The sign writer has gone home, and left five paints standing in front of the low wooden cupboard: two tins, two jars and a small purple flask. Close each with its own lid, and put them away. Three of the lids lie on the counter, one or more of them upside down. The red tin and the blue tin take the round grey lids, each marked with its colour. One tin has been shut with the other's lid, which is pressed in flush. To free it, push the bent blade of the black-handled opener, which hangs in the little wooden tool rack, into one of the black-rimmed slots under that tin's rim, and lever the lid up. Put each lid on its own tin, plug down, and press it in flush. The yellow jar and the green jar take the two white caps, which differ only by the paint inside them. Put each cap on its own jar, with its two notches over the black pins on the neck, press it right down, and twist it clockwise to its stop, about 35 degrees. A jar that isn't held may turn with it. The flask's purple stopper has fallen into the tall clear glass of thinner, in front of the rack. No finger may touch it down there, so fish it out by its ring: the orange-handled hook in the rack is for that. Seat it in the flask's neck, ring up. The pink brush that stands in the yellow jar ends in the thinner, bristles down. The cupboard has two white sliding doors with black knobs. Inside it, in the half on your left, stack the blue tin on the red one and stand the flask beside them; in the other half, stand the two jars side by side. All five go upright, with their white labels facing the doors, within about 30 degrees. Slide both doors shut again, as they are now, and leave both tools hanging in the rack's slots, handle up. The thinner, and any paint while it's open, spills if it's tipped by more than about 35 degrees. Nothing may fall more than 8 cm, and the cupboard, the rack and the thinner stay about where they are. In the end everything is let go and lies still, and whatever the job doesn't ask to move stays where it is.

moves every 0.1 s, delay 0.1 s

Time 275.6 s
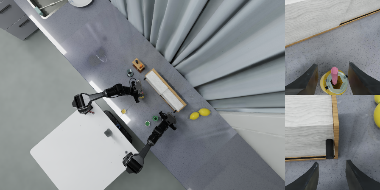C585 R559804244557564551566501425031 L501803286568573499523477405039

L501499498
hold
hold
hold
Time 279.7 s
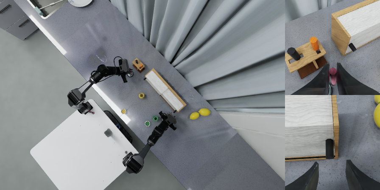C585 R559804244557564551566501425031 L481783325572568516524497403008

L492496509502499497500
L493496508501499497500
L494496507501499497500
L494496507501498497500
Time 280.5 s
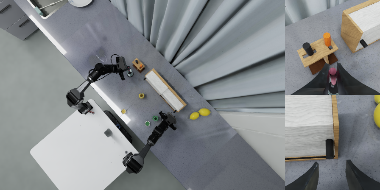C585 R559804244557564551566501425031 L477783330572567520526501404008

L499496500499500497500
L499496500499500497500
L499496500499499497500
L500497500
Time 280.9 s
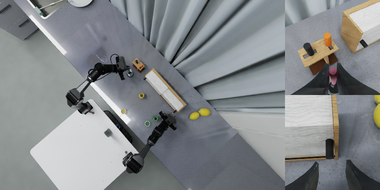C585 R559804244557564551566501425031 L476782330572566520526501403008

hold
hold
hold
hold
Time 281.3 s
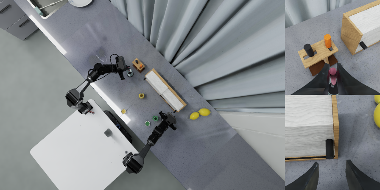C585 R559804244557564551566501425031 L476782330573565520527500404008

L500515500
L500530500
L500527501
L502528501
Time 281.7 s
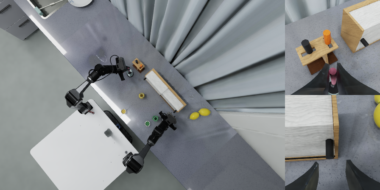C585 R559804244557564551566501425031 L476787330573565520527500404008

L503526501
L503527500500501501500
L503524499
L502521498
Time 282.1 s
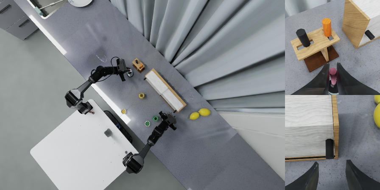C585 R559804244557564551566501425031 L476795330573565521527500404008

L502521498
L502520498
L502518498
L502517498
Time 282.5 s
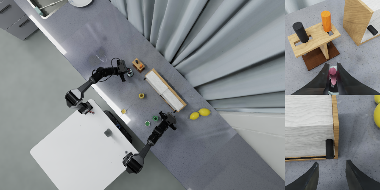C585 R559804244557564551566501425031 L476799331574564521527501404008

L502517497
L502517497
L502516497
L502513497
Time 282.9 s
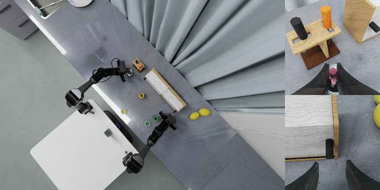C585 R559804244557564551566501425031 L476802331574564522527501404008

L502511496
L502510496
L502510496
L502509496
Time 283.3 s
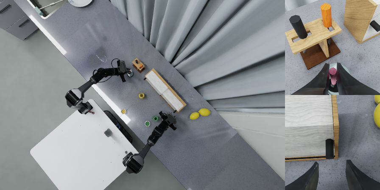C585 R559804244557564551566501425031 L476802331574564522527501404008

L502509496
L502508496
L501505497
L500503497
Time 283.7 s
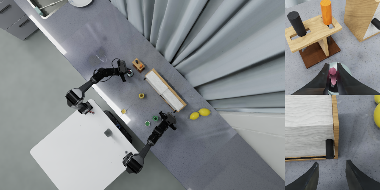C585 R559804244557564551566501425031 L476804331573565521527500404008

L500501497
hold
hold
hold
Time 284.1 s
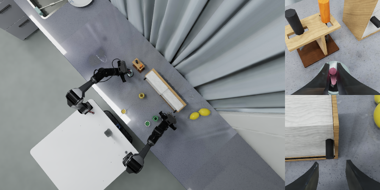C585 R559804244557564551566501425031 L476805330573565520527500404008

hold
R505507507 L501499500500500499540
R511514514 L500499500500500499540
R515518517 L500500500500500499529
R515518518 L500500500500500499510
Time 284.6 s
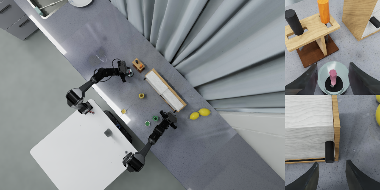C585 R561808246557565550566500424031 L476805330573565520526500404044

R510508512 L488491498500499500500
R505498505 L476482495
R501492500 L467474492
R500491500 L477480497
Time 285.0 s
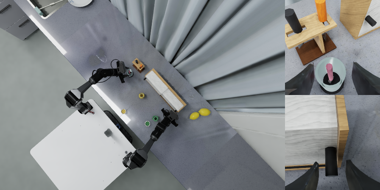C585 R564813250557566549566500424031 L473802328574565519526499403050

R500491500 L490491500
R499492500502500499469 L498500502
R499492500502500499469 L499501502
R499491500502500499484 L499501502
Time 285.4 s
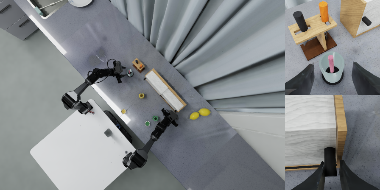C585 R564813250557566549566500425014 L469798328574565520526500403050

R501492498501500498489 L499501502
R501492498501500498489 L499501502
R501493499501500499489 L499501503
R491495510 L499500502
R481497521
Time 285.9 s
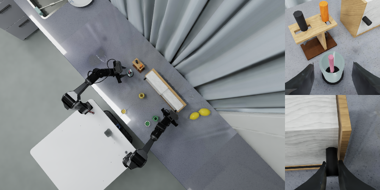C585 R564813250557566550566500425012 L469798328574565520526500403050

R472499530501499500490
R475498528
R473498530
R470498533
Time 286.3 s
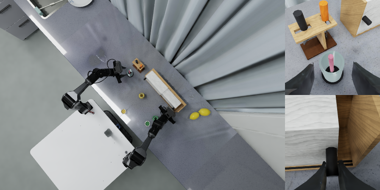C585 R559813255558565549565499424012 L469798328573565520526500403050

R468498536
R466498537
R467498536
R469498534
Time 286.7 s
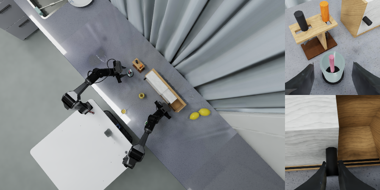C585 R550813265557565549565500424012 L469798328573565520526500404050

R477498526
R480497522
R483496519
R484495518
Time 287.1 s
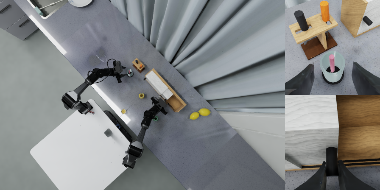C585 R543813273557566549565500424012 L469798328573565520526500404050

R486495516
R488494513
R490494511501500499490
R490494511
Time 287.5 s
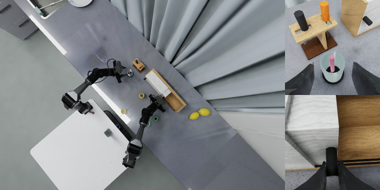C585 R540813277557566549566500425012 L469798328573565520526500404050

R491493511
R491493510
R492493508
R494493506
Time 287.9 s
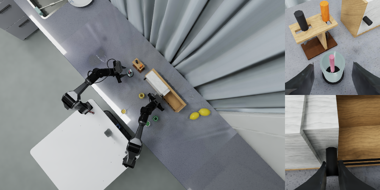C585 R538812279557566549566500425012 L469798328573565520526500404050

R495493505
R496493504
R496493504
R496493504
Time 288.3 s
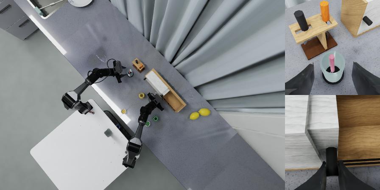C585 R537812280557566549566500425012 L469798328573565520526500404050

R497494503
R499494501
R500494500
R500495500
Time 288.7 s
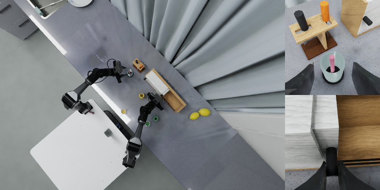C585 R537812280557566549566500425012 L469798328573565520526500404050

R500495500
R501495500
R501495500
R501496500
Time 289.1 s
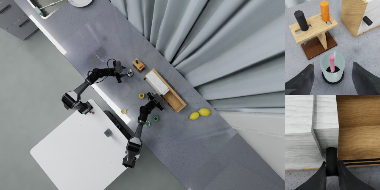C585 R537812280557566549566500424012 L469798328573565520526500404050

R501496500
R501496500
R500497500
R500497500
R500497500
R500497500
R500497500
R500497500
R500498500
R500498500
R500498500
hold
R500498500
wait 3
R500498500500500500519
R500499500500500500519
R500500500500500500513
R499520498496500502500
R499532498494500504500
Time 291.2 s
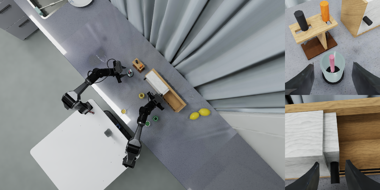C585 R537803281559560554566502425029 L469798328573565520526500404050

R498530499495500503500
R499523500496500503500
R499513500
R488489484499502503500
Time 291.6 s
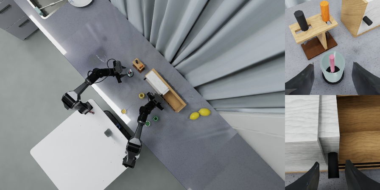C585 R537810281558564551566500425029 L469798328573565520526500404050

R477471468500503504500
R479470456498504505510
R483474454497504506510
R488485454494504506505
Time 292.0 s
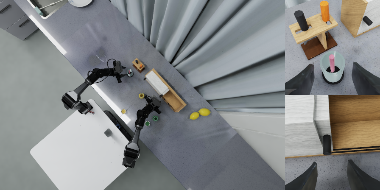C585 R530803272556567549565502424036 L469798328573565520526500404050

R495495466494503504500
R493502466493502505507
R490507463493501506507
R486510458492501507500
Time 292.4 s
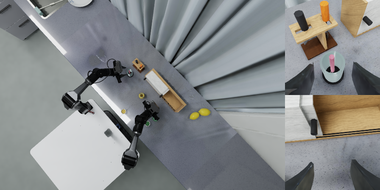C585 R526800261553572545563502422044 L469798328573565520526500404050

R491508468493501505500
R490510469493501505507
R488513465493501506507
R485516459492501508500
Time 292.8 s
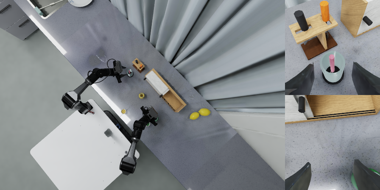C585 R522801250548577541563502422050 L469798328573565520526500404050

R489514469493501506500
R489516471492501506507
R486520468492500507507
R484523465491500507500
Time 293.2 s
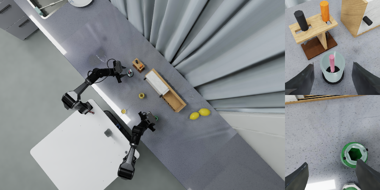C585 R517803239543582537563502422057 L469798328573565520526500404050

R488521472492500506500
R490522477493500506505
R491523481493500505505
R492523483493500505500
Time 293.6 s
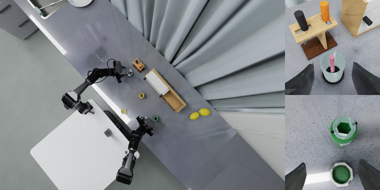C585 R512806230539585534563502423062 L469798328573565520526500404050

R494521487494500504500
R494519490495500504500
R495518491495500503500
R496517492495500503500
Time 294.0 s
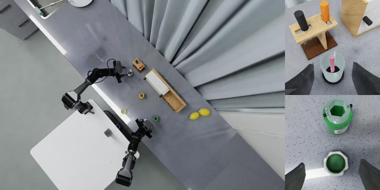C585 R510809226537587532563502423063 L469798328573565520526500404050

R496517493495500503500
R495517493495499503500
R495517494495499503500
R496515496495500503500
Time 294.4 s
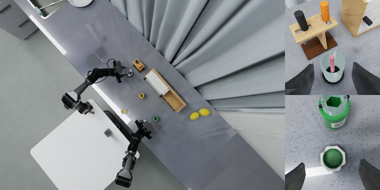C585 R509811224536588531564502423063 L469798328573565520526500404050

R497513498496500503500
R498512498496500503500
R498513498496500503500
R499513499496500502500
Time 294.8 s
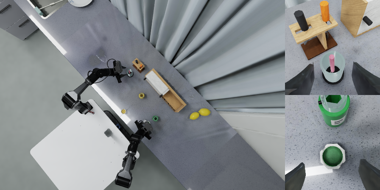C585 R508811223535588532564502423063 L469798328573565520526500404050

R499513499496500502500
R500511499496500502500
R500509499496500502500
R500507499
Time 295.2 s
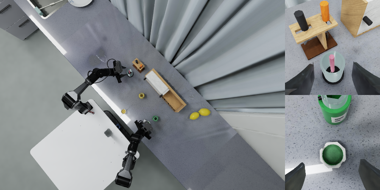C585 R508813223534589530564502424063 L469798328573565520526500404050

R501504499
hold
hold
hold
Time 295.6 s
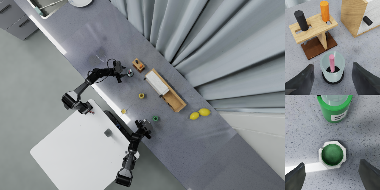C585 R508814223533590529564501424063 L469798328573565520526500404050

hold
hold
hold
R506512505
R511525509500501499500
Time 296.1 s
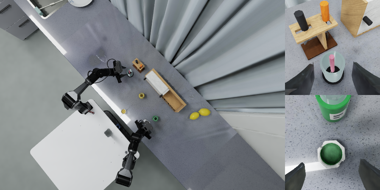C585 R508815223533590528564500423063 L469798328573565520526500404050

R511526509
R510524508
R509520507
R505511506
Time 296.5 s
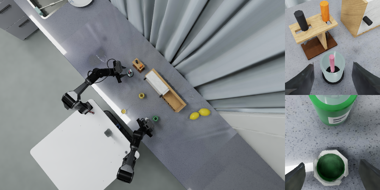C585 R511823225533591526564499423063 L469798328573565520526500404050

R501503503502499499500
hold
hold
hold
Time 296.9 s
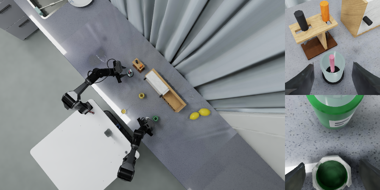C585 R512825226533591527564500423063 L469798328573565520526500404050

hold
hold
R500497501
R500497501
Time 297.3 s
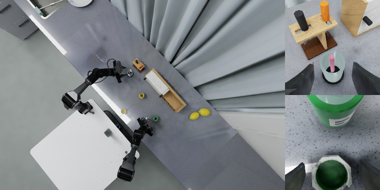C585 R512826226533590527564500423063 L469798328573565520526500404050

R500498500
hold
hold
R500500500500500500460
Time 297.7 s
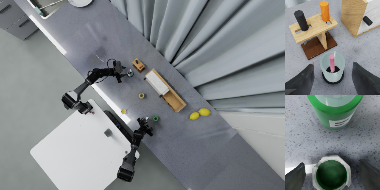C585 R512825226533590528564500423063 L469798328573565520526500404050

R500500500500500500460
R500500500500500500460
R500500500500500500460
R500500500500500500460
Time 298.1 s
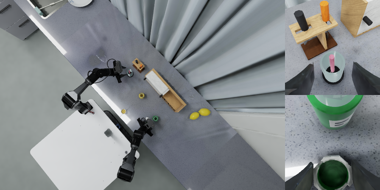C585 R512825226533590528564500423043 L469798328573565520526500404050

R500500500500500500460
R498485501502499501490 L496499492494497497500
R497470502503499501490 L492498485488493495500
R497470502503499501490 L491498484487493495500
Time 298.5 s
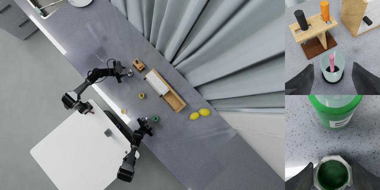C585 R512823227533590529565501424043 L468798327574565519528497404050

R494479511510499501490 L493497475484493495500
R490491519517498501490 L495498468481493494500
R488493524523497501490 L498499462478493494500
R487492525525497502490 L501499459476493494500
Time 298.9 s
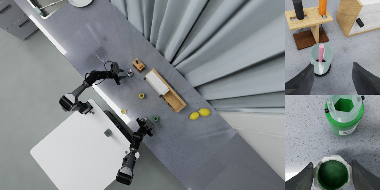C585 R511817230533585540566509425043 L466797321575564516537480409050

R487488524526496502490 L504499457475495495500
R486485523527496502490 L506499456475496495500
R485482521527496503490 L508499455475497496500
R485479520528497504490 L509500454474497496500
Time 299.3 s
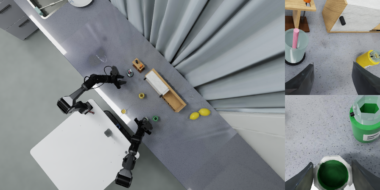C585 R507815235530573561568528433043 L467796309578562507542456420050

R485475518528497504490 L509499453474498497505
R484473516528496503490 L508500453473498498505
R484470512529496503490 L507499453473499500500
R483468510529496504490 L507499452473499500500
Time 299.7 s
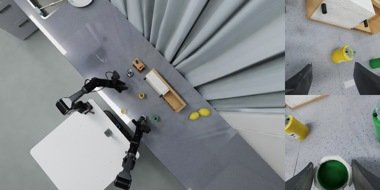C585 R502811239526556579569547444043 L470795297580560495544436436054

R483466507529495504490 L506499452473500501500
R483464504529495504490 L505499451472500502500
R482463500530495505490 L503498451472501503500
R483461496530495505490 L502498450472501504500
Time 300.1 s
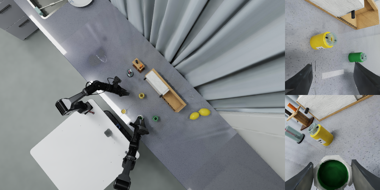C585 R496804239520534592569562462043 L472793284580557482546422457054

R483460492530495505490 L500497450473501505500
R484459489530495506490 L499497450472502505500
R484459485530494506490 L498497451472502506505
R485459482530495506490 L498497451472503507505
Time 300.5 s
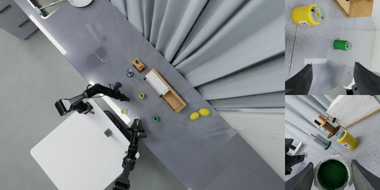C585 R490795235513510599567573484043 L473791271579554469549416479056

R490470488522496504490 L499496452473503508500
R497481496513498501490 L500495453473503509500
R502487500508500501490 L501494453473504510500
R503490502506501501490 L501494455474504510500
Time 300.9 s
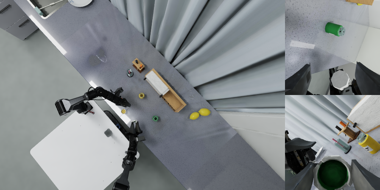C585 R486789232508493599565576500043 L474789259576550457555417501059

R504490502506501501490 L501496466480504508500
R504490502505502501490 L503497471482504508500
R504491502505502501490 L504497473483505508500
R505491502505502501490 L504497472483505508500
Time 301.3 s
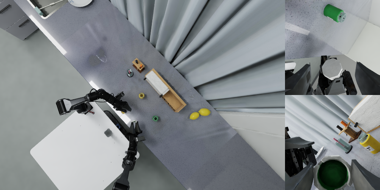C585 R486789232508492599565576501043 L475787251572546449561422516059

R505492501505502500490 L502498475485505507500
R503495502503501500490 L503499478486504507500
R502497502 L503499480488504506500
R501499502 L503499481488504506500
